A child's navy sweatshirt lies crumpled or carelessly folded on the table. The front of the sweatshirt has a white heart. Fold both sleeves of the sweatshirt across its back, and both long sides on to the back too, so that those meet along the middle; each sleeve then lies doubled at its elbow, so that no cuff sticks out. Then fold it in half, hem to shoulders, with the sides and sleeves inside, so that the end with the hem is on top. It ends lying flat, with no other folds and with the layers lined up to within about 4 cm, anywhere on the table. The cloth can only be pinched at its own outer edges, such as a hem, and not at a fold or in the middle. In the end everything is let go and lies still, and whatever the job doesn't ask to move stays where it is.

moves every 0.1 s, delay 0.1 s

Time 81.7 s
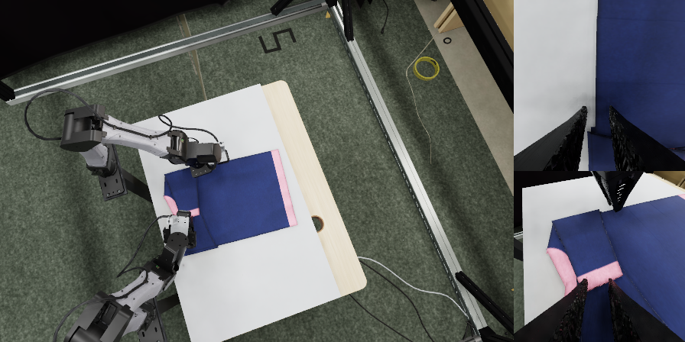C576 R446805280509563577599499490031 L462805324522597506525500403033

R498508497 L501506500
R498508496497500502500 L500506500
R497508495497500502500 L500505500
R497508495497500502500 L500504500500501500491
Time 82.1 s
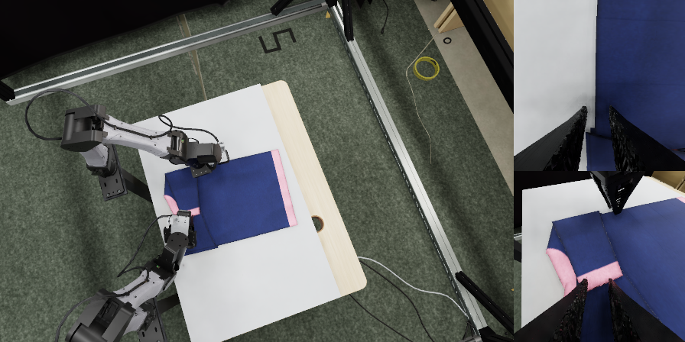C576 R447805281509562578599499490031 L462806324523597506525500403033

R497508495497500502500 L501502500500500500491
R497508495497500502500 L500502500500500500495
R497508496497500502500 L499502500
R497508496497500502500 L498502500
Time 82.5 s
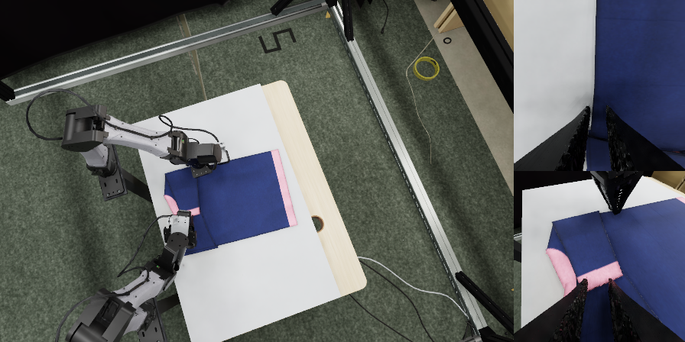C576 R447805281509561578599499490031 L463806324523597506525500403024

R497508495497500502500 L498502500
R498507495497500502500 L498502500500500501476
R498507495496500502500 L498502500500500501476
R497507495496500502500 L498502499500500501489
